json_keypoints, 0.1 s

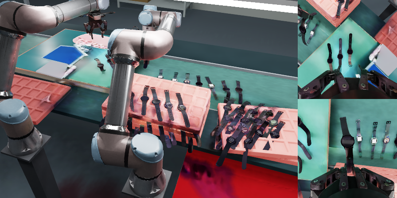R 693 -49 168, -27 -2 -96, 10 -99 -1, 19. L 736 298 258, 0 0 -100, -67 75 0, 60. Camera -601 -525 940, 75 27 -61, 34 -94 0
{"right": {"points": [725.0, -46.6, 283.3, 691.1, -30.1, 167.8, 695.1, -68.5, 167.6]}, "left": {"points": [735.9, 298.6, 378.4, 709.7, 328.1, 258.2, 762.8, 268.6, 258.5]}}

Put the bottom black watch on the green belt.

{"right": {"points": [767.4, -47.7, 207.2, 732.9, -40.2, 92.1, 734.5, -60.3, 92.1]}, "left": {"points": [736.0, 298.6, 378.5, 709.8, 328.1, 258.3, 762.9, 268.6, 258.7]}}
